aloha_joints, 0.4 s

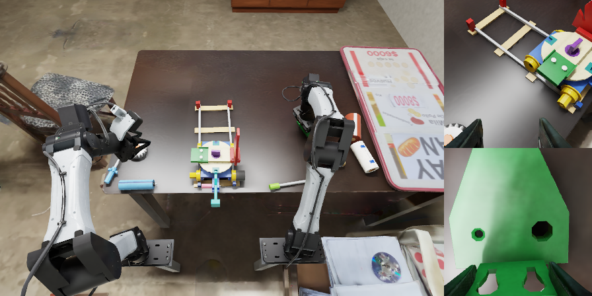R joints -10 135 117 -63 12 57, 479 -374 54, 11 -24 -97, -93 -38 -1, 52. L joints 19 69 66 -59 45 53, 290 225 248, 55 -56 -63, -71 -70 0, 42. Camera -98 -2 843, 51 -2 -86, -2 -100 2
[0.332, 1.210, 1.159, -1.030, 0.779, 0.921, 0.42, -0.176, 2.358, 2.035, -1.097, 0.218, 0.990, 0.53]

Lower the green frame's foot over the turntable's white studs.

[0.336, 1.210, 1.159, -1.029, 0.779, 0.921, 0.42, -0.173, 2.345, 2.112, -1.196, 0.217, 0.983, 0.11]
